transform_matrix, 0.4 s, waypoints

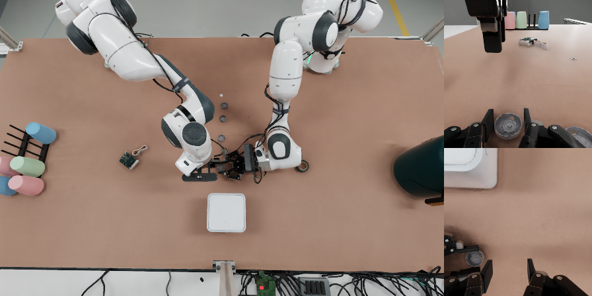R 603 -70 99, 2 -3 -100, 4 -100 3, 49. L 580 3 16, 5 -94 -34, -100 -5 0, 43. Camera 855 22 1061, -33 -1 -94, -1 100 -1
right matrix: 0.999 0.043 0.024 0.603 0.044 -0.999 -0.027 -0.070 0.023 0.028 -0.999 0.099; gripper: 0.049
left matrix: 0.022 -0.999 0.050 0.580 -0.339 -0.055 -0.939 0.003 0.941 0.003 -0.340 0.016; gripper: 0.043

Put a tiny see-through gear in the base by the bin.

right matrix: 0.999 0.047 -0.003 0.584 0.047 -0.999 -0.003 -0.080 -0.003 0.002 -1.000 0.112; gripper: 0.053
left matrix: 0.022 -0.998 0.051 0.579 -0.344 -0.055 -0.937 0.009 0.939 0.003 -0.345 0.025; gripper: 0.064
